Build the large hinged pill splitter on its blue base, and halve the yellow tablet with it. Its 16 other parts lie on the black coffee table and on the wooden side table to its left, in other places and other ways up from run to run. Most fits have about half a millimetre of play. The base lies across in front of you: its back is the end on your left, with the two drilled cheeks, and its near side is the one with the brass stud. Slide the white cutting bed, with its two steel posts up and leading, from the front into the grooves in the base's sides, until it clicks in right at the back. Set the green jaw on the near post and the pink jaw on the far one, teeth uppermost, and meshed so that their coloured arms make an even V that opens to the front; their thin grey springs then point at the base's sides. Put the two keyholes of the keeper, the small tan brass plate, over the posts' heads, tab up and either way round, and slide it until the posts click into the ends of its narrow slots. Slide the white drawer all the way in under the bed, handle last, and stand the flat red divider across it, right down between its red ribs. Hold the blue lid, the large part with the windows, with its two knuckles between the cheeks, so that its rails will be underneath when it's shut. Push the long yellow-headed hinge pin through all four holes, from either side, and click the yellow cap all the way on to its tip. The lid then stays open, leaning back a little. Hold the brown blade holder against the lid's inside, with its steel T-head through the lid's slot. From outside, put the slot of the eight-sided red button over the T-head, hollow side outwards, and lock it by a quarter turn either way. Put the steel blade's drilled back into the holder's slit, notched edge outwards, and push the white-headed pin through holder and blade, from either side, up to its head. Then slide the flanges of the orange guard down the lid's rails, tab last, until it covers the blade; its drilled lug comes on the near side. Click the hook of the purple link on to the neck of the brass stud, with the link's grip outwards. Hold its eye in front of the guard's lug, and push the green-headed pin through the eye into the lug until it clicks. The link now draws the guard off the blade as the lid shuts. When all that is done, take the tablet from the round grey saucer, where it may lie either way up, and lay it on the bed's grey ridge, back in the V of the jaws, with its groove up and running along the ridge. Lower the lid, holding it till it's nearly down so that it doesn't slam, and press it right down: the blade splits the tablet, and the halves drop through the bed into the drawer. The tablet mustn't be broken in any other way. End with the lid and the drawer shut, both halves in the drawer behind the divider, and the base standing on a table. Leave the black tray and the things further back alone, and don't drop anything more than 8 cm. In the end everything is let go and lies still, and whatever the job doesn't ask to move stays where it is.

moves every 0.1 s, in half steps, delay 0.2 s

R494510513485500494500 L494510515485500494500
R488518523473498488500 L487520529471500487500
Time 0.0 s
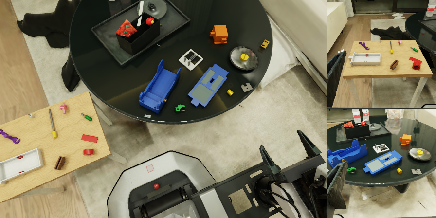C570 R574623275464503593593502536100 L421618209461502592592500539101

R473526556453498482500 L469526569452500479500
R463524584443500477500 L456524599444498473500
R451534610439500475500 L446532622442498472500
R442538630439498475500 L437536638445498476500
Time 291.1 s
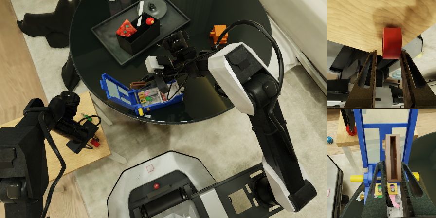C570 R481650324411534471469500595014 L442679280529594480557500582028

L490462507
L490460509
L493474506
L496492505
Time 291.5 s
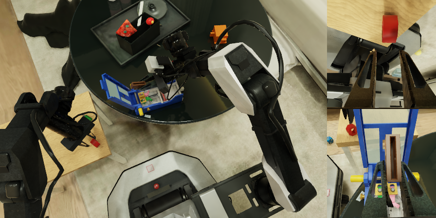C570 R481650324411534471469500595014 L441672281529593480557499582028

hold
hold
hold
hold
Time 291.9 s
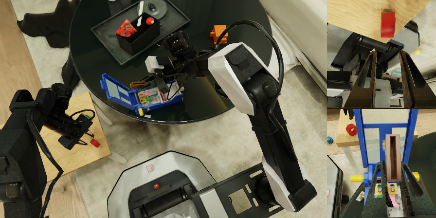C570 R481650324411534471469500595014 L440670282529594481557499582028

hold
L497490507504482502523
L494482515505464502523
L489478519512444499513
L486476527515428496500
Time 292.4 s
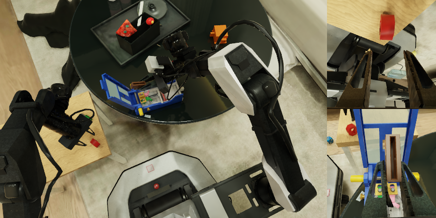C570 R481650324411534471469500595014 L440670282530594483550500587044

L483484514513424490500
L484492506512424488500
L485502489510426483500
L488506482510426478500
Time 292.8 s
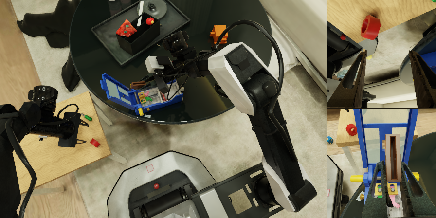C570 R481650324411534471469500595014 L437667288536592513492490599051

L489512467508428473500
L493514456507430468500
L497514442506434466500
L501514433505438465500
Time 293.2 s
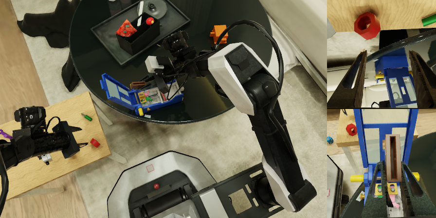C570 R481650324411534471469500595014 L435669285539585536445490583051

L511522457503466479500
L518528484501490494500
L513516506
L509510500
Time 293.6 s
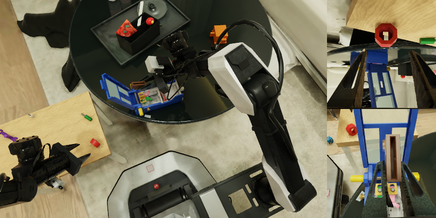C570 R481650324411534471469500595014 L435672277539575553419500559051

L503502497
hold
hold
hold
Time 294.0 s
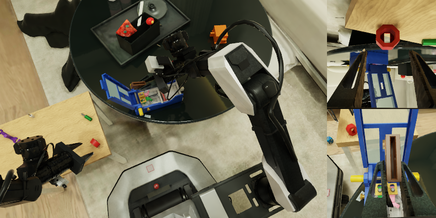C570 R481650324411534471469500595014 L436674277539575553419501559051

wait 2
L504510511
L506520516500502500500
L508524517
L504516511
L505512509502502501500
L505512509
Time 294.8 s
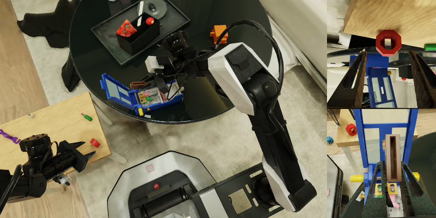C570 R481650324411534471469500595014 L438677279540576552420501559051

L505514509
L505514509500502500500
L506514511
L505514509
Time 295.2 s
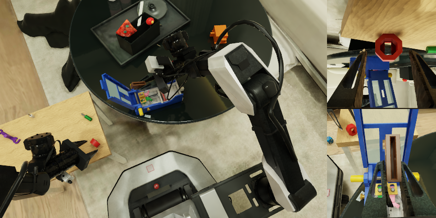C570 R481650324411534471469500595014 L438679281540575552420501560051

L502508505
L501504503
hold
hold
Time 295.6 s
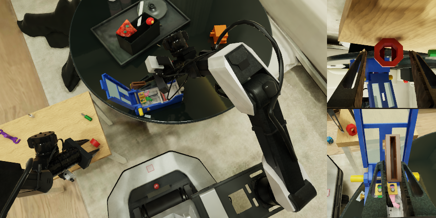C570 R481650324411534471469500595014 L439681282540575552420500561051

L499502502500502500469
L499500502500502500469
L500500500500500500482
L500500500500500500488
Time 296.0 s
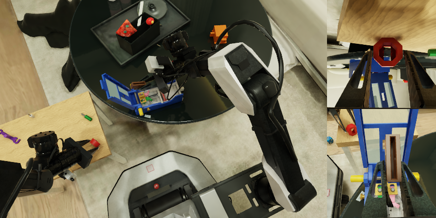C570 R481650324411534471469500595014 L439681282540575552420500561037

L501500498501500498488
L500500500500500500488
hold
hold
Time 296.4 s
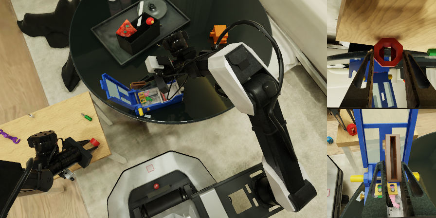C570 R481650324411534471469500595014 L439681282540575553420500561034

hold
hold
R522496514501512494490
R545490531501524487490
R586498549501540478490
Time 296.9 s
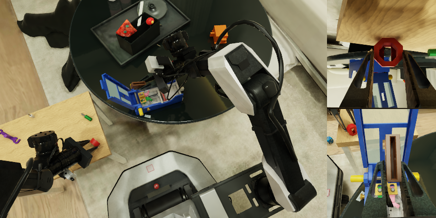C570 R481650324411534471470501595014 L439681282540575552420500561034

R613508561501552474490
R625526553496556474490
R625538544495554476490
R623552533495550476490
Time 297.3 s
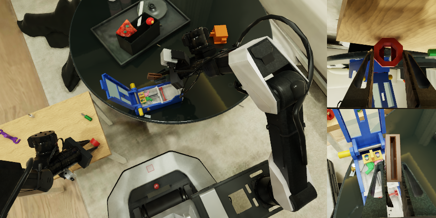C570 R497652334413548497499503600014 L439681282540575552420500561034

R622558526495550476490
R620568512493548477490
R619576503492546479490
R608580493491540481490
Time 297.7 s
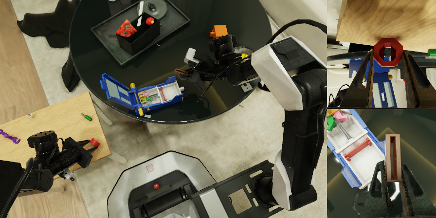C570 R521662341426563526535503594014 L439681282540575552420500561034

R597580488492534483490
R556568488493520490490
R522554490495508496490
R502532495
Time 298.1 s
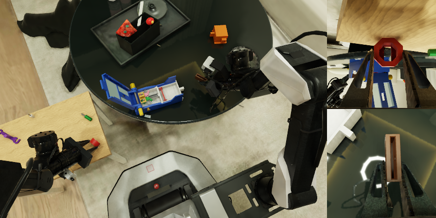C570 R541675341443571541558499582014 L439681282540575552420500561034

R501516494
R501508494
R502504496
R501504498
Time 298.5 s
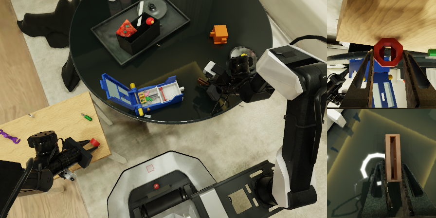C570 R542680341444572541559500580014 L439681282540575552420500561034

R501504498
R501504498
hold
R499506497
R498508499499498502490
R499514497
R500514500
R500514500
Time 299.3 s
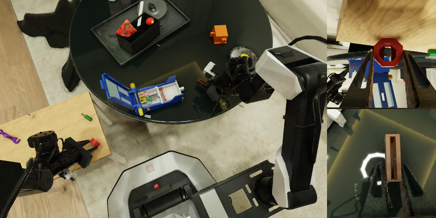C570 R542681341445572541560500580014 L439681282540575552420500561034

R500514500
R499516497
R499516497
R502514496
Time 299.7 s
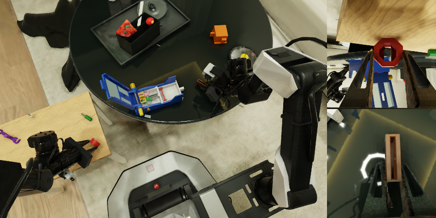C570 R542683341444572542559500580014 L439681282540575552420500561034

R500500500500500500490
hold
hold
hold
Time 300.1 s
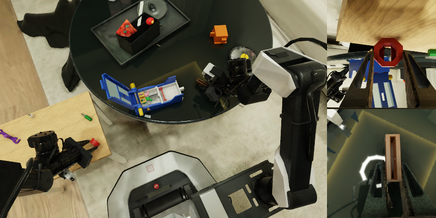C570 R542683342443571542559499581014 L439681282540575552420500561034

R500502500500500500514
R500502500500500500513
R500502500500500500509
hold
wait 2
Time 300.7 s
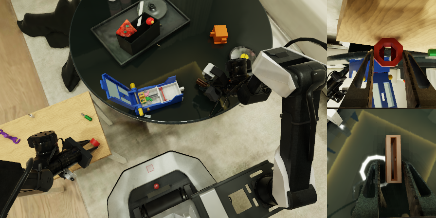C570 R542683342443571542559499581025 L439681282540575552420500561034

R501498498492500488500
R501496498483498475500
R497490501481498470500
R498484505482498472500
R498486505481498474500
R498492504482500472500
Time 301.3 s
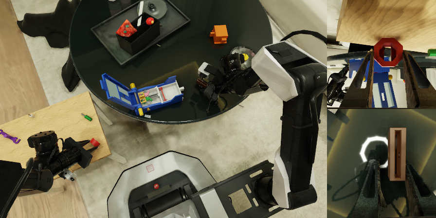C570 R543685340457585532559500581025 L439681282540575552420500561034

R496490505482500472500
R496490505481500474500
R497490507481500474500
R498492505479500473500
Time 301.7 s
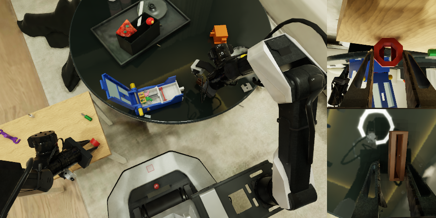C570 R544683339476595518559499581025 L439681282540575552420500561034

R496492505479498473500
R496494505482498472500
R496500505489500484500
R494502504
